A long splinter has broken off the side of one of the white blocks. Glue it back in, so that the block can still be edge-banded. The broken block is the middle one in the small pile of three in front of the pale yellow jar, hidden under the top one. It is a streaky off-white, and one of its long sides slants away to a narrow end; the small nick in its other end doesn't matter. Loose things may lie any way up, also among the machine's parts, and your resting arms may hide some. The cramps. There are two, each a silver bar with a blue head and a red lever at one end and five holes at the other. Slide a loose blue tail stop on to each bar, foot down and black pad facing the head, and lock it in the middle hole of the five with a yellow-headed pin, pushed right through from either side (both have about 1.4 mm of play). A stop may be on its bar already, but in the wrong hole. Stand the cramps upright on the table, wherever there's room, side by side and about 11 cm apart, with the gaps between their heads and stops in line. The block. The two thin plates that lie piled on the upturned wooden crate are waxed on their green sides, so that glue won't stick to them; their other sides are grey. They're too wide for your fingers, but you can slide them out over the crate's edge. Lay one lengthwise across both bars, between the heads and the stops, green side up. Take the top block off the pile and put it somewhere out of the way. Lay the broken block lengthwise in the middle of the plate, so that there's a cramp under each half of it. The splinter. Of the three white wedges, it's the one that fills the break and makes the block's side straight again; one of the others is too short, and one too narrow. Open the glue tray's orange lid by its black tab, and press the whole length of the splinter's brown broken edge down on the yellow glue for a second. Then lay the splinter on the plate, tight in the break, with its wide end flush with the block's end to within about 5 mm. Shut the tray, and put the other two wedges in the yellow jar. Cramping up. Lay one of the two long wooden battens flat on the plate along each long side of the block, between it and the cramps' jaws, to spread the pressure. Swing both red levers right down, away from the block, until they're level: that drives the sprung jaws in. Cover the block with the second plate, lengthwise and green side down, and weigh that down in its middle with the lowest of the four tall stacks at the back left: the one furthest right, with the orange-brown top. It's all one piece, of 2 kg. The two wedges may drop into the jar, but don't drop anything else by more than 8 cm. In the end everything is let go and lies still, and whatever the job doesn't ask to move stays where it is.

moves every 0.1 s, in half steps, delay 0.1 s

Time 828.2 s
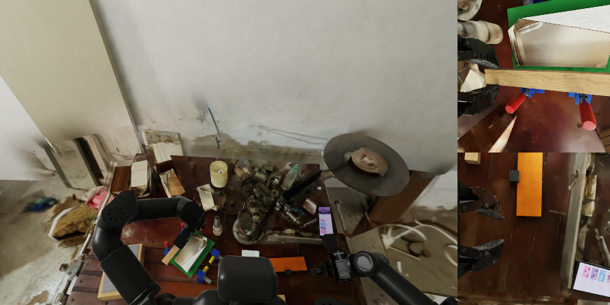C547 R603793332498598520600501506039e639693258 L458784387488593536418471549031e407675334

L500514500
L498514499
L498510499
L501508496
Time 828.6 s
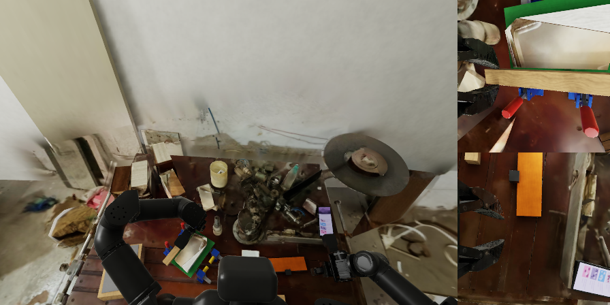C547 R603793332498598520600501506039e639693258 L459787387488593535418471549031e408676335

L506506496
L507506494
L505504493
L504504495
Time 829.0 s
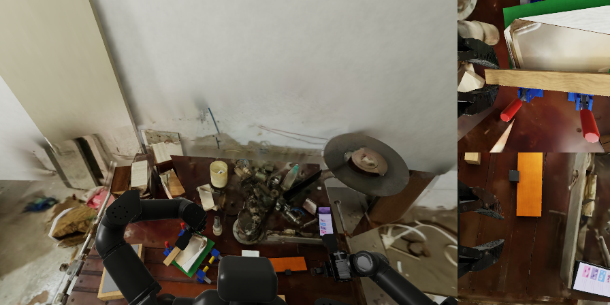C547 R603793332498598520600501506039e639693258 L459788386488593535418471549031e409677336

L503502497
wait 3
L500504500495500496490
L500508500493500491490
L497508503493500491490
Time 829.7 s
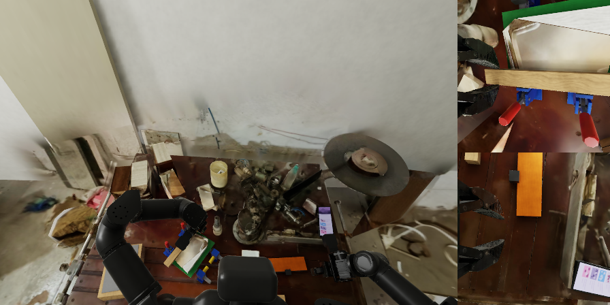C547 R603793332498598520600501506039e639693258 L460789385490594533417474550031e409677336

L495508502493498491490
L494508504493498489490
L494510504492498486490
L492510503490498486490
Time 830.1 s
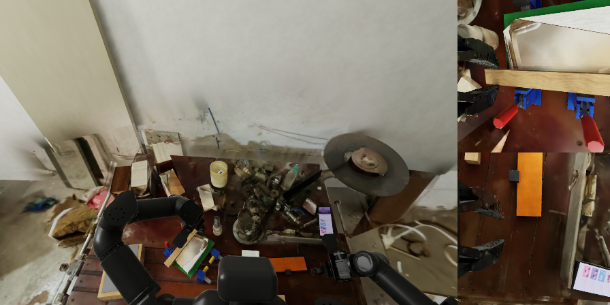C547 R603793332498598520600501506039e639693258 L460790385498596528416484551031e406678335

L492508505490500488490
L494504504496500494490
L494500504
hold
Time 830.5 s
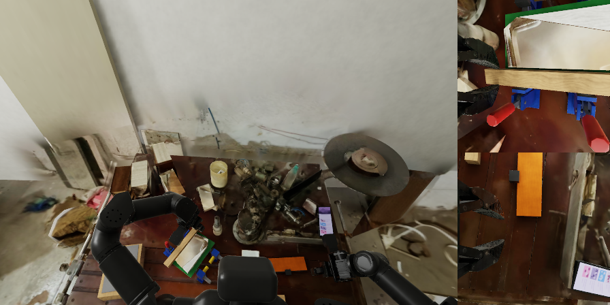C547 R603793332498598520600501506039e639693258 L460792386504597523415492552031e404680334

hold
L499500502500500500514
L499500502500500500510
L497500501500500500509
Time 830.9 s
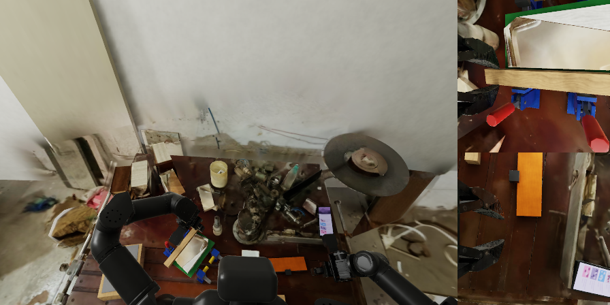C547 R603793332498598520600501506039e639693258 L459792386504597523415492552034e404680333

hold
hold
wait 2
L500472496
L498442493
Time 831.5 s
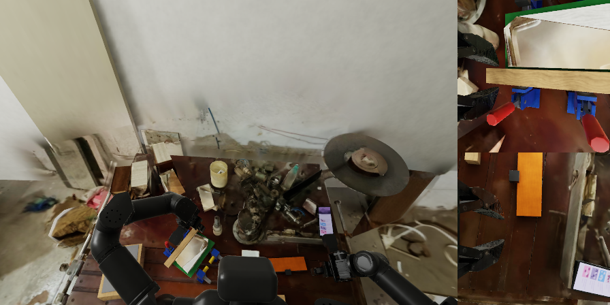C547 R603793332498598520600501506039e639693258 L459791386504597522415492552040e404679333

L503406499
L503388503
L503424510
L500470511
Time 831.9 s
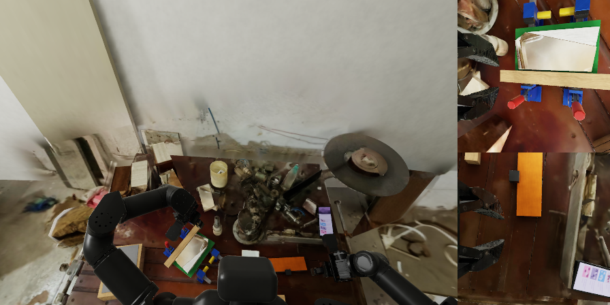C547 R603793332498598520600501506039e639693258 L459775384504597522415492552040e403673329

hold
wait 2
L516506480494506504500e511500511
L555520427482522513500e539506538
L604532362471544521500e575520569
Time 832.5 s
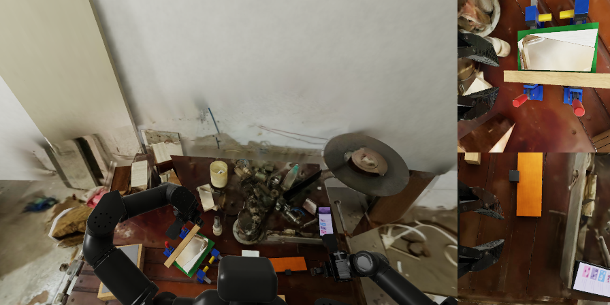C547 R603793332498598520600501506039e639693258 L461774382503598520417491554040e405672331

L628534307462564522500e601538583
L627522289461574517500e613556581
L600508313466568511500e602562564
L565500373477548504500e571548539
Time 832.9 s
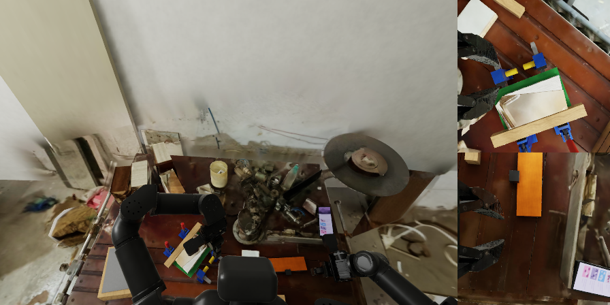C547 R603793332498598520600501506039e639693258 L483778346491600497448498585040e422678344

L530500443489522500500e530524516
L508500484496506499500
hold
hold
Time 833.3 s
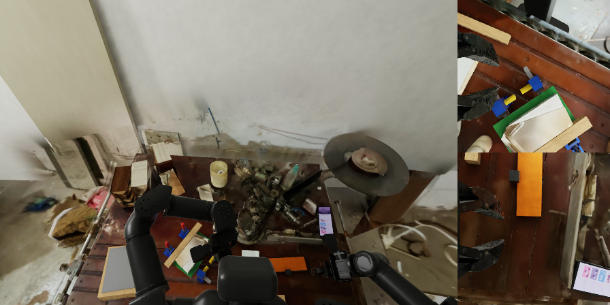C547 R603793332498598520600501506039e639693258 L489778335489599491461504592040e430684348

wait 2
L509516486500506500500e511514506
L528548453497524497500e536546518
L557578406493542491500e563586526
L579586370487550482500e577612523
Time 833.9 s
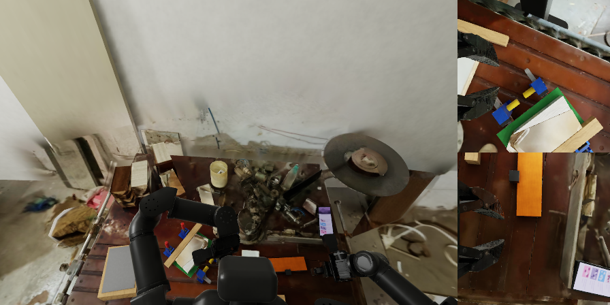C547 R603793332498598520600501506039e639693258 L493784330490599493472504596040e434689350

L585570361487546478500e573612510
L562538393487530482500e551580502
L529512447493514491500e522538500
L508502486
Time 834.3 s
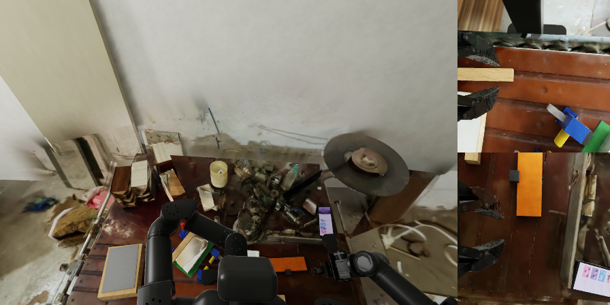C547 R603793332498598520600501506039e639693258 L506796309499599488498512599040e445706352

hold
hold
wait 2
L501526498
L501550496
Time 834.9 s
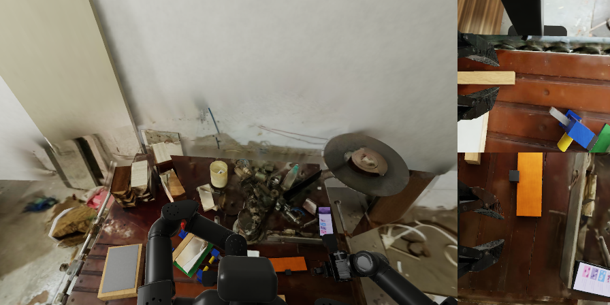C547 R603793332498598520600501506039e639693258 L507796308501599488499512599040e446708352

L497550490
L495538490
L498528493
L496522494
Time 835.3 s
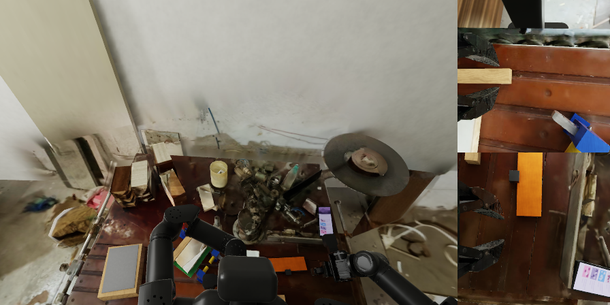C547 R603793332498598520600501506039e639693258 L507805307501599488500512599040e446715351

L497512497499500502460
L496506499499500502460e499514497
L498502499499500502469e499512497
L501502498500498500470
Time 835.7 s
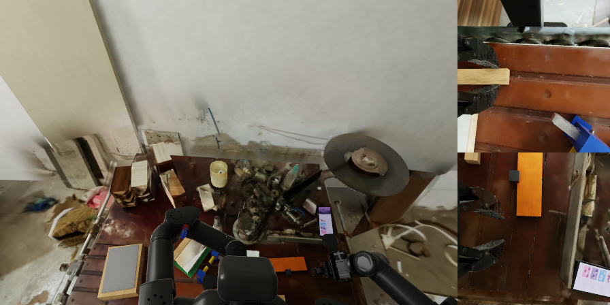C547 R603793332498598520600501506039e639693258 L506807307500599488500512599030e446717351

L500502500500498500470
L500502500498498499470
hold
hold
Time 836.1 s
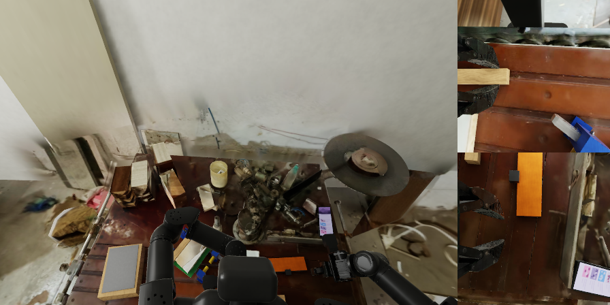C547 R603793332498598520600501506039e639693258 L507807307500599487499513599030e446718350

L498488499
L498474499
L500442504
L503420508
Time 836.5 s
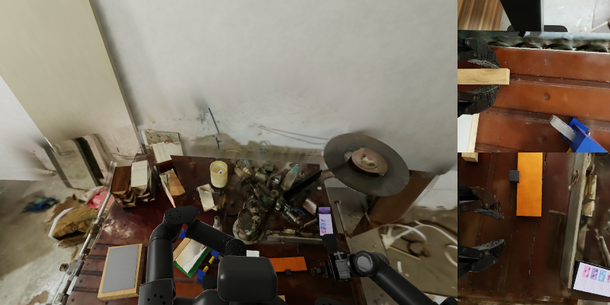C547 R603793332498598520600501506039e639693258 L506803306500599486499514599030e445716351

L505446510
L503482510
L499498504
hold
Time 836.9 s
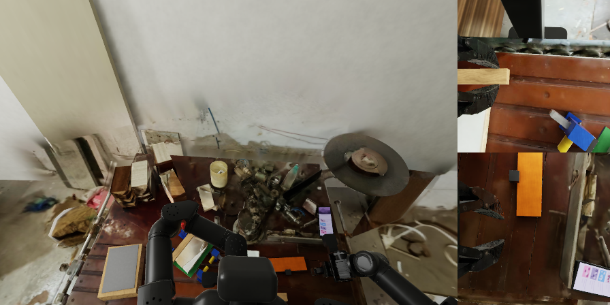C547 R603793332498598520600501506039e639693258 L506795307500599487499513599030e444708352

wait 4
L465472514
L427446528
L425446534501488498490
L436460527499478497490
L459478517498482499490
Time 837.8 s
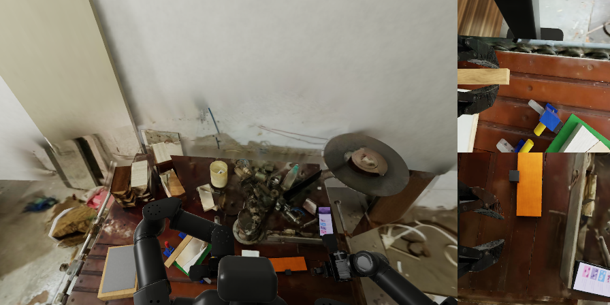C547 R603793332498598520600501506039e639693258 L494786311501599486494514599030e430702350

L462482516498476499490
L455482517495466496490
L444484524495460496490
L443486521494460498490
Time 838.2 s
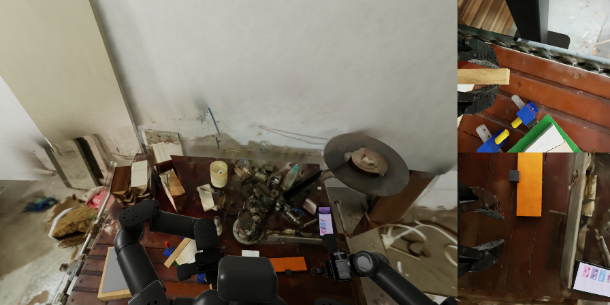C547 R603793332498598520600501506039e639693258 L485782315506599484475517595030e413700342

L443490521494460498490
L443496521495460496490
L442500519493460495490
L441504520493460497490
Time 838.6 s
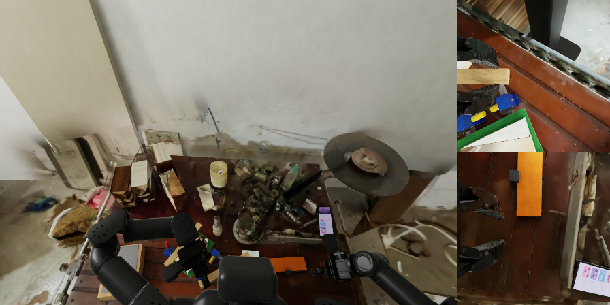C547 R603793332498598520600501506039e639693258 L473780319513598483450521584030e395700327

L445510520494464498490
L455512517496470499490
L463510512496474499490
L481506506496486499490
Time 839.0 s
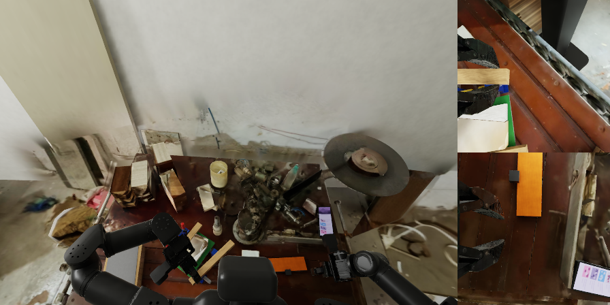C547 R603793332498598520600501506039e639693258 L463782323518597484432525569030e385701313

L483506504496488499490
L483508506498488499490
L480510507498486499490
L486508503498490499490
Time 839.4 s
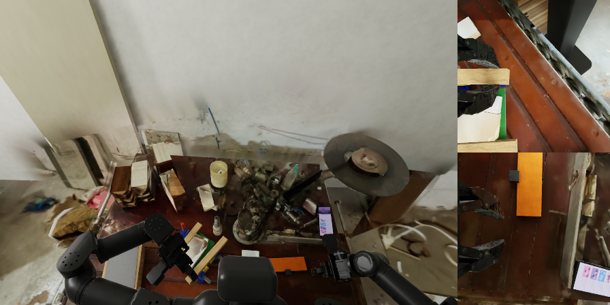C547 R603793332498598520600501506039e639693258 L460783324521597484426526562030e382701308

L490506505498492499490
L492504503498492499490
L490504503498492499490
L490506503498492499490
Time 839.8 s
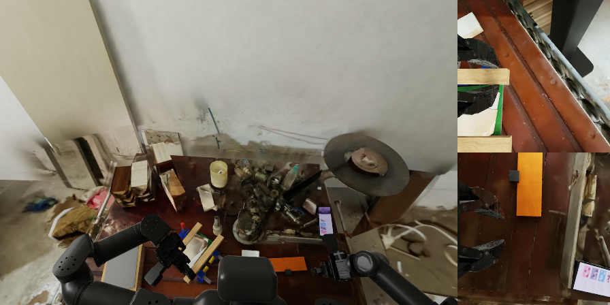C547 R603793332498598520600501506039e639693258 L457784325522596484423527558030e381701304

L490506503498494499490
L493504502
L496502500
hold
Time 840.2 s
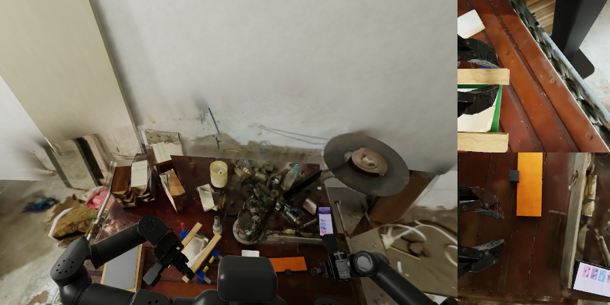C547 R603793332498598520600501506039e639693258 L456784326523596484422528555030e380701303

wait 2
L501512498500498500490
L503522499500496500490
L504522495
L503516493
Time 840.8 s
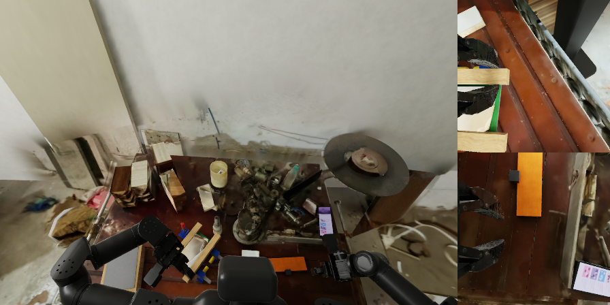C547 R603793332498598520600501506039e639693258 L456787326523596485420527554030e380702302

L500510496
L496508499
L495506502
L492504503
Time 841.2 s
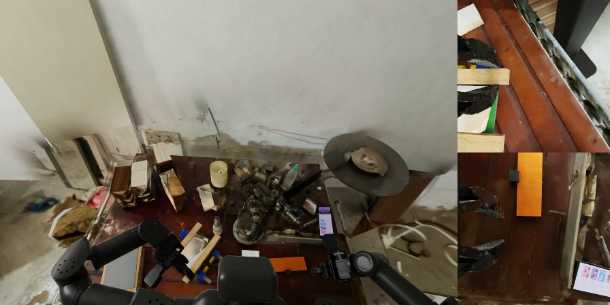C547 R603793332498598520600501506039e639693258 L456789326523596485420528554030e380702302

L492504503
L492502505
L493502506
L497502503
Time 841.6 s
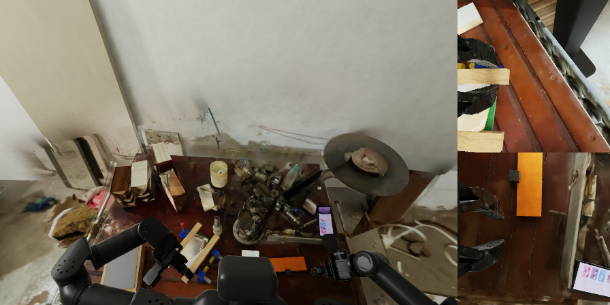C547 R603793332498598520600501506039e639693258 L454789327523596484421528554030e380702302

hold
hold
hold
L499504502505498504490
L499508502508498507490
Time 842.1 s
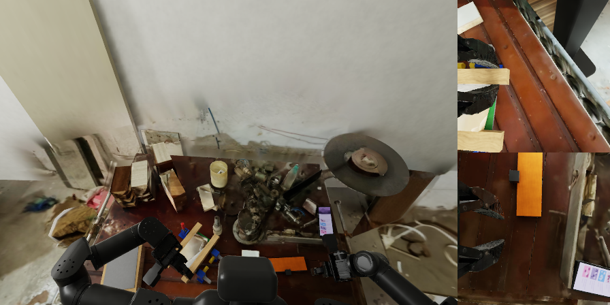C547 R603793332498598520600501506039e639693258 L454789327523596485420527554030e380702302

L501510496505500508490
L500510494505500510490
L502512494507502511490
L502512494508502514490
